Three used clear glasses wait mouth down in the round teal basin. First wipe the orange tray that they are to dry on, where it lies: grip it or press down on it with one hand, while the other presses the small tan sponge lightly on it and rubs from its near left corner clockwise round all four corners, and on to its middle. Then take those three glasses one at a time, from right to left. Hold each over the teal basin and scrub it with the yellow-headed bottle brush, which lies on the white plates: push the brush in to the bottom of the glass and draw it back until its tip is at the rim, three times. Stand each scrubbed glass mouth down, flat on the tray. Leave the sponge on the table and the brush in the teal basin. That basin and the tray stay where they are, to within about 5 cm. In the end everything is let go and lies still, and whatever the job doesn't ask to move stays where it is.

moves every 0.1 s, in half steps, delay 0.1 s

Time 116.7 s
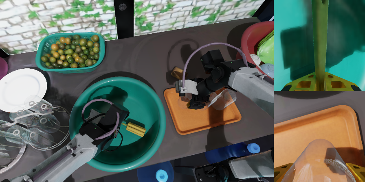C564 R553657317468595503504498600062 L476668297501588548533454583006

R505524479490500500490 L492522497495498505495
R502518484492500501490 L494512499
R500510490 L496504499
R499508492
R499508492
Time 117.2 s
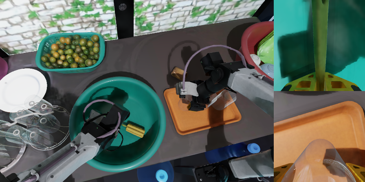C564 R554659315468595500504501600062 L475671296499589546534457584006

R499508492
R499508492
R499508494
R499508494
R499506494
R497506493
R499508494
R499506494
R501506496
R502504500500500500490
R500504500500500500524 L500500500500500500530
R500504500500500500524 L500500500500500500530
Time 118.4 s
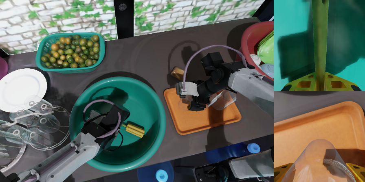C564 R554659315468595500504501600066 L475671296499589546534457584011

R500498502500500500514 L500500500500500500519
R498488510
R498486512506500501500
R498486512
R498486512
R498480512 L500488498
R498474512 L498476498
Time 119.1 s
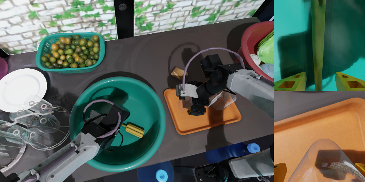C564 R554661313468595498504504600084 L475671296499589546534457584035

R498456514506500501500 L501440496502500498509
R498440514508500501500 L508402503507500497509
R497418518510500502500 L516360513511502492513
R497402518512500502500 L527336524518502487509
R497392520514500502500 L525332520518502487513
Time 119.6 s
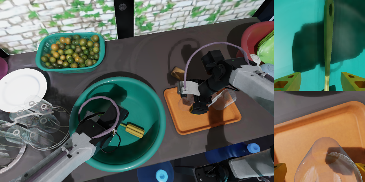C564 R554655313468595495504507600084 L472662292494592539535466587050

R497390518514500502500 L522336514516502488509
R498404516512500502500 L520346511516502490511
R498416514512500502500 L520352511516502490507
R498436510512500502500 L517380511516500490506
R498450510510500502500 L515404510516500490500
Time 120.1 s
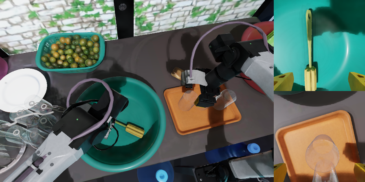C564 R554638315468595497504505600084 L474637292495591540535464586068

R499464506508500501500 L511436506513500492500
R499470506508500501500 L509450506511502492500
R499478504508500501500 L507458505511502492500
R499478504508500501500 L507458505511502492500
R499478504508500501500 L507458505511502492500
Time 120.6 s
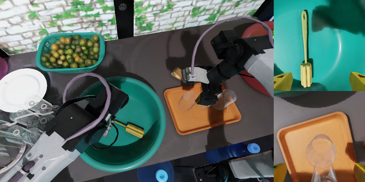C564 R554636315468595497504504600084 L474633292496591542535462586070

R499478504508500501500 L508458503511502492500
R499480504506500501500 L508464503509502493500
R500484502 L506476503507502495500
R500492502 L504492501
hold
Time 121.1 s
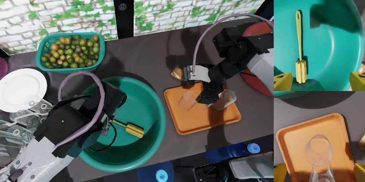C564 R554633316468595500504501600084 L475627293499589546533457584070

hold
hold
hold
hold
hold
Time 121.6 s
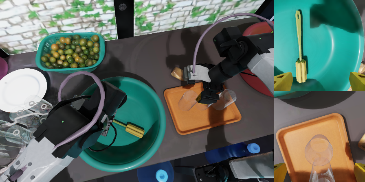C564 R554633316468595500504501600084 L475627293499589546534457584070

hold
hold
hold
hold
hold
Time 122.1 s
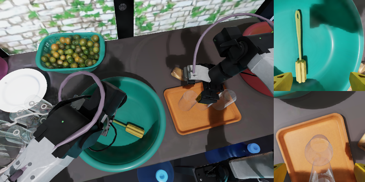C564 R554633316468595500504501600084 L475627293499589546534457584070

hold
hold
hold
hold
hold
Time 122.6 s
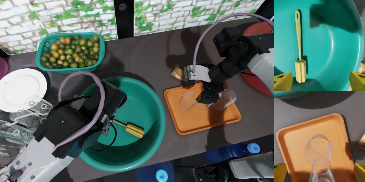C564 R554633316468595500504501600084 L475627293499589547534457583070

done
